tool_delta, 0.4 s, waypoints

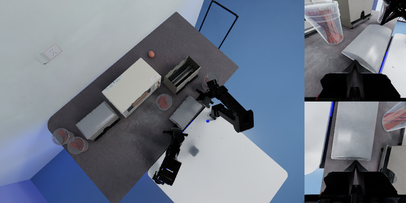R 337 1280 369, -50 87 -1, -76 -43 48, 0. L 167 1287 175, 10 55 83, 99 3 -14, 0. Camera 1314, 0 96 26, 100 0 0

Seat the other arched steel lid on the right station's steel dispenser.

R509516486499504500500 L527497494498503499500
